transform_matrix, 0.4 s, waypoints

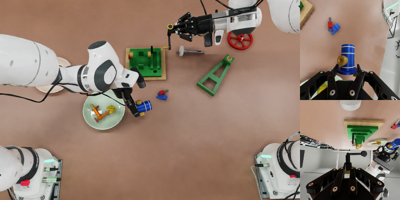R 548 -81 204, 2 97 -23, -100 0 -6, 17. L 219 92 74, -43 -31 -85, -78 -35 52, 68. Camera -66 13 1039, 33 1 -94, -2 -100 -2
right matrix: 0.062 -0.998 0.019 0.548 -0.228 0.004 0.974 -0.081 -0.972 -0.065 -0.228 0.204; gripper: 0.017
left matrix: 0.456 -0.778 -0.433 0.219 -0.886 -0.349 -0.306 0.092 0.087 0.523 -0.848 0.074; gripper: 0.068

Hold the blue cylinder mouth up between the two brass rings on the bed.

right matrix: 0.062 -0.998 0.018 0.548 -0.229 0.003 0.974 -0.081 -0.972 -0.065 -0.228 0.204; gripper: 0.000
left matrix: 0.459 -0.773 -0.438 0.222 -0.884 -0.351 -0.308 0.089 0.084 0.529 -0.844 0.075; gripper: 0.028
